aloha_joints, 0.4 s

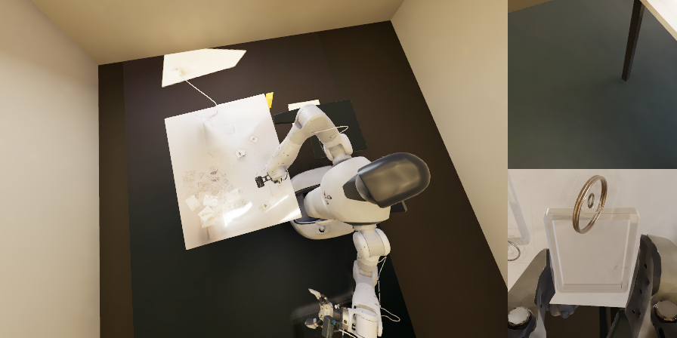R joints -128 72 109 -117 72 24 36, 340 -193 55, 0 0 -100, 16 -99 0, 42. L joints 102 -56 -153 -122 0 -29 -80, 351 449 322, 89 -36 -27, -37 -93 1, 126. Camera 505 16 1307, -4 -22 -97, -98 18 0
[1.773, -0.969, -2.674, -2.124, 0.007, -0.509, -1.401, 1.00, -2.238, 1.249, 1.908, -2.036, 1.260, 0.410, 0.633, 0.34]

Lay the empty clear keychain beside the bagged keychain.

[1.773, -0.969, -2.674, -2.124, 0.007, -0.509, -1.401, 1.00, -2.266, 1.216, 1.877, -2.080, 1.308, 0.460, 0.528, 0.21]
